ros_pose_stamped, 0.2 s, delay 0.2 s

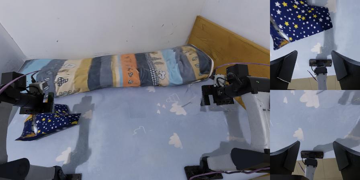R 274 -435 298, 50 2 -87, 1 -100 -2, 87. L 273 447 291, 47 2 -88, 1 -100 -2, 87. Camera -80 -4 812, 68 -4 -73, -5 -100 0
right_pose: {position: {x: 0.2739, y: -0.4353, z: 0.2975}, orientation: {x: -0.966, y: -0.001, z: -0.257, w: 0.010}}
right_gripper: {position: 0.0870}
left_pose: {position: {x: 0.2729, y: 0.4473, z: 0.2913}, orientation: {x: -0.971, y: -0.002, z: -0.240, w: 0.010}}
left_gripper: {position: 0.0870}

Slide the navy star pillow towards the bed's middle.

left_pose: {position: {x: 0.2755, y: 0.4837, z: 0.2805}, orientation: {x: -0.963, y: -0.097, z: -0.250, w: -0.028}}
